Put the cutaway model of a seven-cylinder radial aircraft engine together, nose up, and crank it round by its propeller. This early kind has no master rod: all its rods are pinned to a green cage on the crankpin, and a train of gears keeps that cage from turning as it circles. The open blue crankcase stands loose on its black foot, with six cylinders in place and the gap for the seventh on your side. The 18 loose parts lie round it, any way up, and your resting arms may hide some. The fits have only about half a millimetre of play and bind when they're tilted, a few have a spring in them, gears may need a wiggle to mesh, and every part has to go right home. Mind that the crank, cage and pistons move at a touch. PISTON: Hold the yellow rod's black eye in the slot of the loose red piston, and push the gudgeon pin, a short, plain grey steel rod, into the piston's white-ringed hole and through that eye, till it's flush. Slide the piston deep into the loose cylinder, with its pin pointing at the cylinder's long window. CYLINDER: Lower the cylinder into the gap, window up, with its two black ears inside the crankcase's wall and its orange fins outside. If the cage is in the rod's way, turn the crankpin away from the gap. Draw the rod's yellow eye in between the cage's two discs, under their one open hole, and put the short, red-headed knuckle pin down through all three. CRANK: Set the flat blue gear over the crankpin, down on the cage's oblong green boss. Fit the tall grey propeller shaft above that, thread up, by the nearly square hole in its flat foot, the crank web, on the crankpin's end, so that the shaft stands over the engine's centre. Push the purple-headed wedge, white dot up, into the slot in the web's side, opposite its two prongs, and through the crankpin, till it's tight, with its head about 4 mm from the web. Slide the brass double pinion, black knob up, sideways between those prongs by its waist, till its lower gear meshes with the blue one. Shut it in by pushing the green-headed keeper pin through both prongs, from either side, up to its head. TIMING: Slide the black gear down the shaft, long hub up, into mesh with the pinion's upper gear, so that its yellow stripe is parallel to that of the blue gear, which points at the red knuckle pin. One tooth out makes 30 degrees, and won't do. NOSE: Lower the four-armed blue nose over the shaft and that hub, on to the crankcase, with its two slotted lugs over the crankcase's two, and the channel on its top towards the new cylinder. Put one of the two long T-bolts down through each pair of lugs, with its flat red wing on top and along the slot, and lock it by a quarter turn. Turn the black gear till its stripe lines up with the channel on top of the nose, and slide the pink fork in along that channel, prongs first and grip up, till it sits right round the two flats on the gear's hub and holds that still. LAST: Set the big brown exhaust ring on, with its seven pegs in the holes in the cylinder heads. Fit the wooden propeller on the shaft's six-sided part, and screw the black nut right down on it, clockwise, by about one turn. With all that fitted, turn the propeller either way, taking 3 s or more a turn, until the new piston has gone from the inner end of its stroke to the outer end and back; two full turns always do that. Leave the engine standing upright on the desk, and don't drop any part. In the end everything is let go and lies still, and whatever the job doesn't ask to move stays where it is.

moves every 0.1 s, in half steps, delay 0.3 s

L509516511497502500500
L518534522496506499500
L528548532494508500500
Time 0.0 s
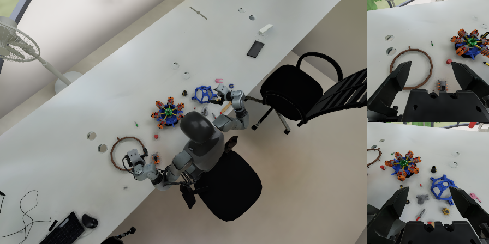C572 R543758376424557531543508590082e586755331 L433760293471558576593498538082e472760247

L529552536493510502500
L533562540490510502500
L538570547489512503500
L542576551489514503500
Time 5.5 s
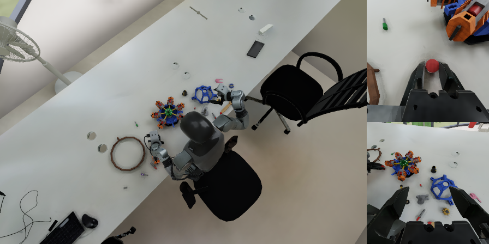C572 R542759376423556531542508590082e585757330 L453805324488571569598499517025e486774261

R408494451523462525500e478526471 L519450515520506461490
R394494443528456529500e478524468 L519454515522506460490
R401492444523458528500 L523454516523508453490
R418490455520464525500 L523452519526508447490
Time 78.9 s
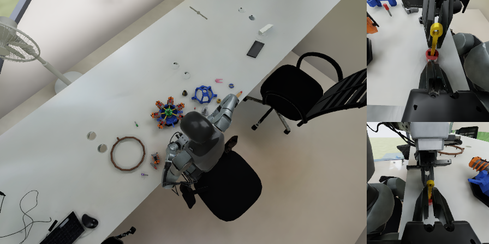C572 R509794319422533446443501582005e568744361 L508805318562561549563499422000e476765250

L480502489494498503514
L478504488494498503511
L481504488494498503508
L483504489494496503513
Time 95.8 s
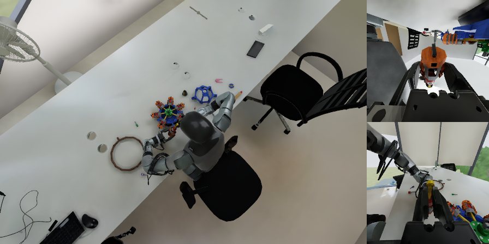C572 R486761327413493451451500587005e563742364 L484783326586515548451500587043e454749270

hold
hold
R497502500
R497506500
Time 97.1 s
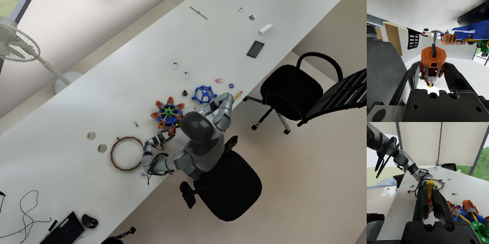C572 R485763327413492451451500587005e561744364 L483783326586516548451501587043e454749270

L506498500
L503498500
hold
hold
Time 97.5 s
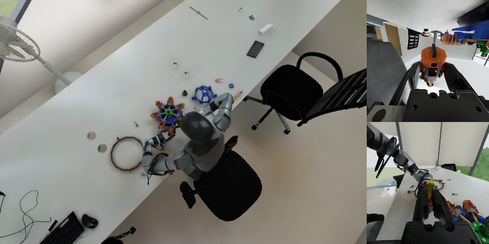C572 R485763327413492451450500587005e561744364 L483783326586516548451501587043e454749270

hold
R500500500497496497495
R503498503496492496495
R503498503496492496495
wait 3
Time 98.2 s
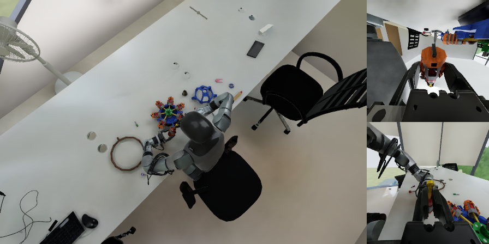C572 R486763327415492448448502585005e561744364 L484783326587515548452500587043e454749270

hold
hold
hold
hold
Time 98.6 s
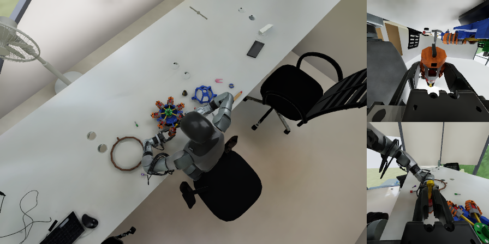C572 R486763327415492447447502585005e561743364 L484783326587515548452500587043e454749270

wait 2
R500498503493498496495
R500496506487494490495
R500496506488496492495
R500498503494498494495
R501498496
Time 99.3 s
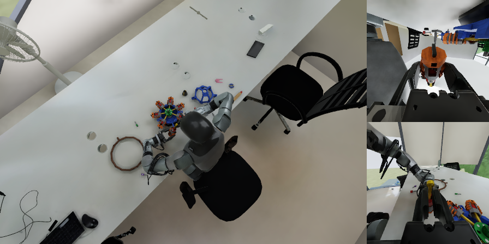C572 R486762328416492446446506584005e561743364 L484783326587515548452500587043e454749270

R501498496
hold
hold
hold
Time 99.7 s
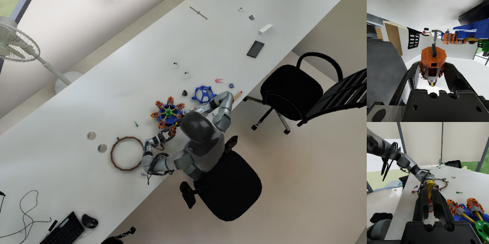C572 R486762328416493446446509583005e561742364 L484783326586515548451500587043e454749270

hold
hold
hold
R500504500
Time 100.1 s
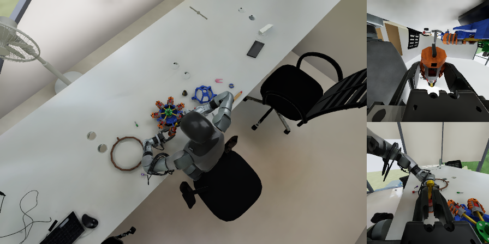C572 R486762328416493446445509583005e561742364 L484783326586515548451500587043e454749270

R499506499
R497508497
R496510499
R499510499
R499510499
R500510497
R498512496501500501495
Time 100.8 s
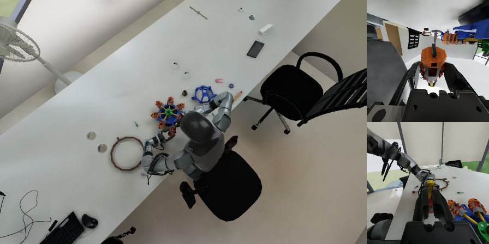C572 R485763328416493446445510583005e560743364 L484783326586515548451501587043e454749270

R498514496
R498512496
R498510496
R498512496
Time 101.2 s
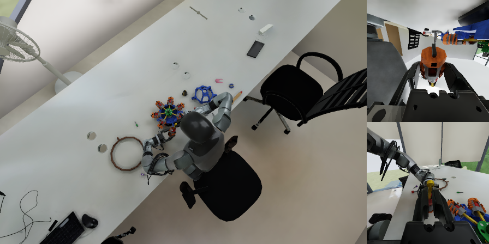C572 R485764328416493446446509584005e560744364 L483783325587515548452501588043e454749270

R500500500
R500500500500500500495 L504498501
L504498501
hold
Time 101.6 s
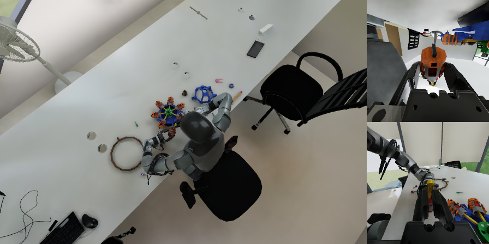C572 R484765328416492446446508584005e560745364 L483783325586516548451501587043e454749270

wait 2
R500502497
R501502496501500501495
R501500496
R501500493504500501495
R503500491
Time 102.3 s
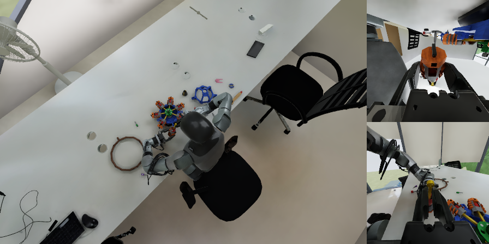C572 R485764328416492447446508584005e560744364 L483783325586515548451501587043e454749270

R503500491504500501495
R503502491
R501502493
R501506493
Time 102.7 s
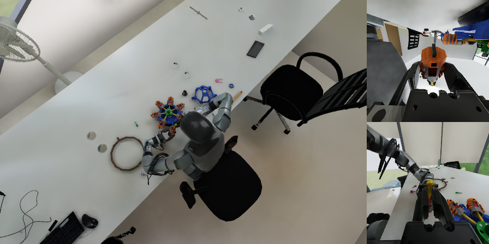C572 R485764328415492448447506585005e560745364 L483783325586515548451501587043e454749270

R500508492
R498510493
R498510493
R498512493 L504498501
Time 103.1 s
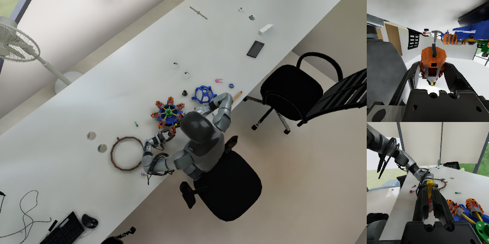C572 R485765328415492448447505585005e560745364 L483783325586516548451501587043e454749270

R498514493 L504496501
R498516493 L506496503
R498516493 L506496503
R498518493 L506494503
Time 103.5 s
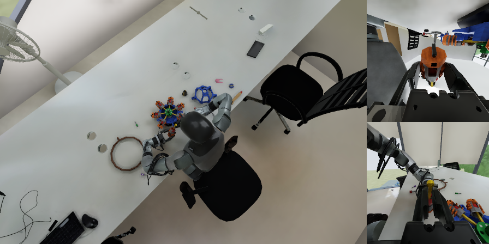C572 R484765327415491448447504585005e559746363 L483784325586516548451502587043e454749270

R498518493 L507494504506504497490
R498522493503498494495 L506492506506502497490
R500522494503498494495 L504492504
R500522494503498494495 L506490506506502497490
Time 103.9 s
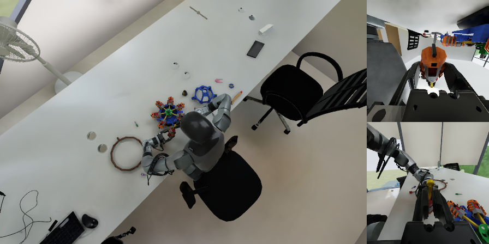C572 R484765327415490448447504585005e559747363 L483784325586517548451502587043e454749270

R500522494501498493495 L506488506506502497490
R500524494501498493495 L504488507506502497490
R500524494501500493495 L504488507506502497490
R500526494501500493495 L504486507507502498490
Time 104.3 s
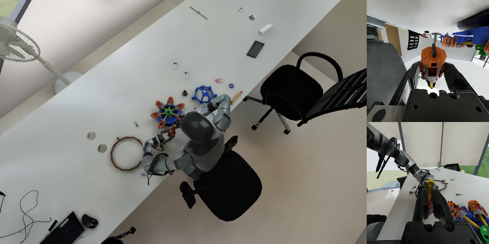C572 R483766326416489447447504584005e558748363 L483785325586517548451503587043e454749270

R500528494503500491495 L506486508507502498490
R500500500500500500495 L506486508508502497490
R500500500 L507486507508502497490
L506486508508502497490
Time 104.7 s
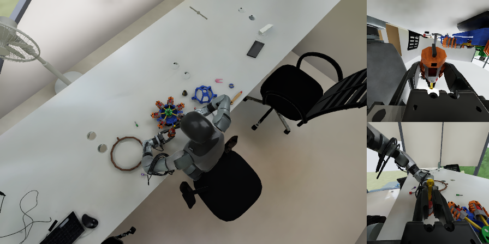C572 R483766326416487447447504585005e558748362 L483785324586518548451504587043e454749270

R499506499 L506488506506502497490
R500506497 L506488506506502497490
R500508497 L506488506506502497490
R501502499 L506488506506502497490
